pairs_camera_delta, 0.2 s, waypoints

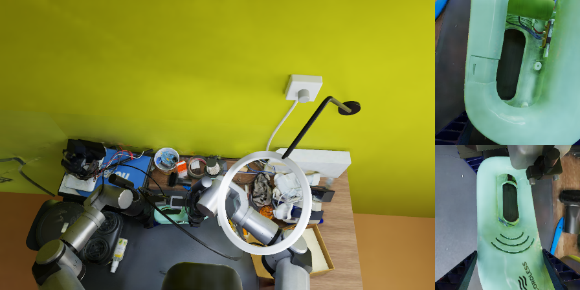R -106 247 1240, -42 33 84, 4 -92 39, 82. L -239 284 1329, 46 39 80, 15 85 -50, 75. Camera 1340, 2 -46 -89

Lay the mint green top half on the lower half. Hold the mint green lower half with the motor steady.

R: position x=-5 y=-5 z=+13 rotation rx=+0.0 ry=+0.4 rz=+0.1 grip=-12 | L: position x=+0 y=+0 z=+0 rotation rx=+0.0 ry=+0.0 rz=-0.1 grip=-5
